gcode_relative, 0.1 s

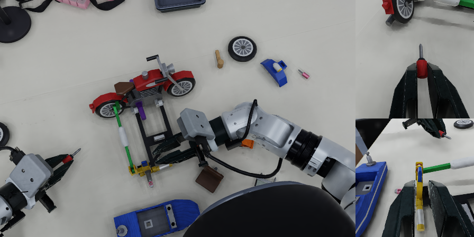R 233 42 63, -6 97 -25, 99 3 -13, 14. L 277 213 46, 48 -72 -51, -87 -46 -17, 10. Camera 76 54 684, 33 -10 -94, -28 -96 0

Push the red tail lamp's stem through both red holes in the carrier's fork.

T1 G91 G1 X0.0 Y0.0 Z0.0 A0.0 B0.0 C0.0 S14.6
T2 G91 G1 X-9.9 Y-9.2 Z0.3 A0.3 B-1.2 C-3.4 S0.0
